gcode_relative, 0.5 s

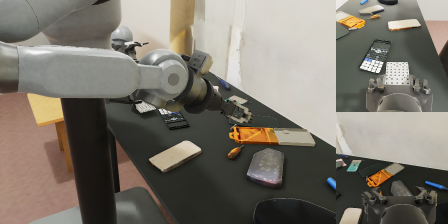R 303 -342 218, 79 19 -58, 26 -97 3, 89. L 244 149 33, 2 -72 -70, -100 -4 1, 65. Camera -190 -913 637, 40 78 -49, 89 -46 0

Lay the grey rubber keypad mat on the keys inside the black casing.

T2 G91 G1 X6.3 Y-5.1 Z0.3 A0.1 B-0.3 C-9.4 S59.3
